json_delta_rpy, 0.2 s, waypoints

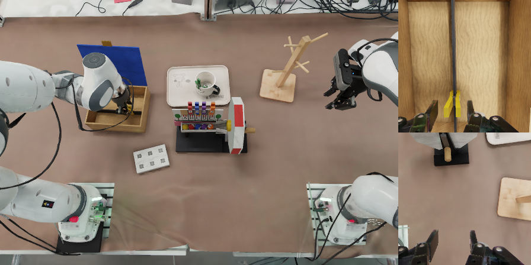R 328 -409 304, -5 22 -97, 99 -8 -7, 45. L 408 358 79, -1 0 -100, 100 -7 -1, 41. Camera -43 27 1046, 32 1 -95, 0 -100 -1

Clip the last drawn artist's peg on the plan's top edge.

{"right": {"position": {"x": 0.0, "y": 0.0, "z": -0.1}}, "left": {"position": {"x": -0.2, "y": -0.9, "z": 0.1}, "rotation": {"roll": 0.0, "pitch": 0.1, "yaw": -0.1}, "grip": 0.02}}
